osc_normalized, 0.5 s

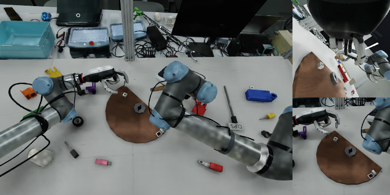R 685 -206 101, -10 2 -100, 91 41 -8, 24, tips -29 115 188, -30 154 189, -52 159 185, -19 106 114, -62 116 85. L 652 40 162, -72 -65 24, -69 71 -15, 62, tips -66 -92 182, -64 -172 185, -84 -159 173, -37 -102 119, -79 -117 77. Camera 186 -29 844, 50 -7 -86, -6 -100 5

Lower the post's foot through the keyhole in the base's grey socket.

[-0.136, 0.210, 0.153, 0.494, 0.030, -0.229, 1.00, 0.000, 0.000, 0.000, 0.000, 0.000, 0.000, 0.000, 0.000, 0.000, 0.000, 0.000, 0.000, 0.000, 0.000, 0.000, 0.000, 0.000, 0.000, 0.000, 0.000, 0.000, -0.14, 0.000, 0.000, 0.000, 0.000, 0.000, 0.000, 0.000, 0.000, 0.000, 0.000, 0.000, 0.000, 0.000, 0.000, 0.000]
